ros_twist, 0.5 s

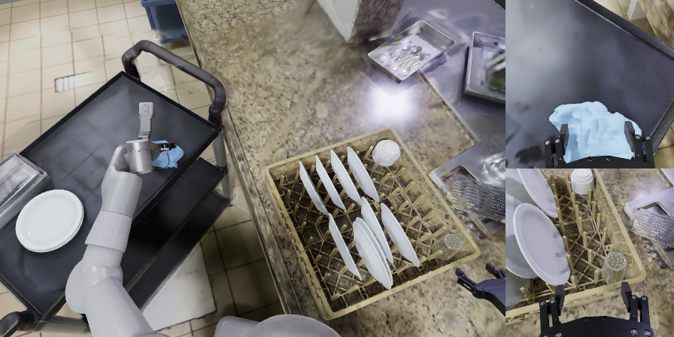R 364 -441 230, 77 27 -58, 35 -94 3, 71. L 624 501 105, 61 20 -77, 30 -95 0, 71. Camera 92 61 1041, 48 10 -87, 21 -98 0

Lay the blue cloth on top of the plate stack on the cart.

right_twist: {linear: {x: 0.000, y: 0.000, z: 0.000}, angular: {x: 0.00, y: 0.00, z: 0.00}}
right_gripper: {position: 0.071}
left_twist: {linear: {x: 0.001, y: 0.000, z: -0.056}, angular: {x: 0.00, y: 0.00, z: 0.00}}
left_gripper: {position: 0.071}
